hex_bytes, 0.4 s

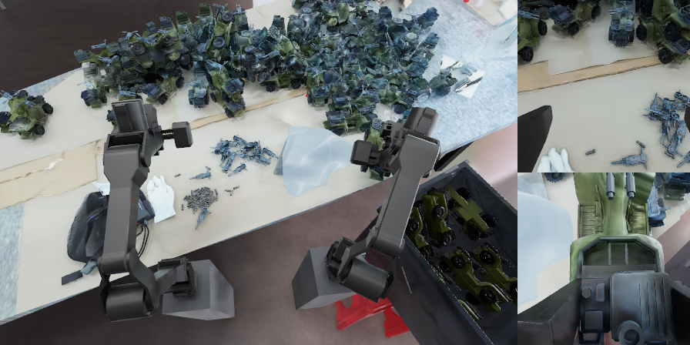R 326 647 402, 15 86 49, 96 -1 -27, 45. L -281 585 464, -9 62 78, 99 0 11, 86. Camera 882, -2 87 49, 100 2 0

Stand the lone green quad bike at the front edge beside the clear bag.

84C804B138DB7F16B58CE800800800800800800000
